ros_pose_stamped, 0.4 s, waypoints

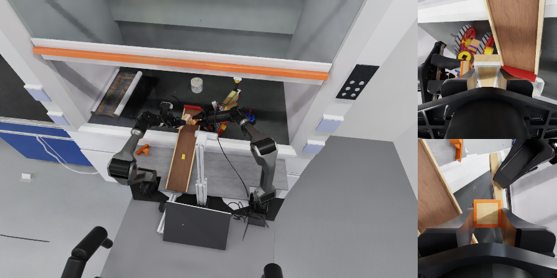R 296 96 180, 0 92 -39, 16 38 91, 31. L 270 170 179, 55 -57 -61, 39 82 -42, 31. Camera -461 -101 1108, 57 10 -82, 17 -98 1
right_pose: {position: {x: 0.2959, y: 0.0964, z: 0.1798}, orientation: {x: -0.068, y: -0.831, z: -0.551, w: 0.044}}
right_gripper: {position: 0.0308}
left_pose: {position: {x: 0.2703, y: 0.1696, z: 0.1787}, orientation: {x: 0.109, y: 0.890, z: -0.277, w: 0.344}}
left_gripper: {position: 0.0311}

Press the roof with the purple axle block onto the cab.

right_pose: {position: {x: 0.2973, y: 0.0979, z: 0.1768}, orientation: {x: -0.067, y: -0.830, z: -0.552, w: 0.047}}
right_gripper: {position: 0.0153}
left_pose: {position: {x: 0.2705, y: 0.1701, z: 0.1784}, orientation: {x: 0.104, y: 0.890, z: -0.277, w: 0.346}}
left_gripper: {position: 0.0160}
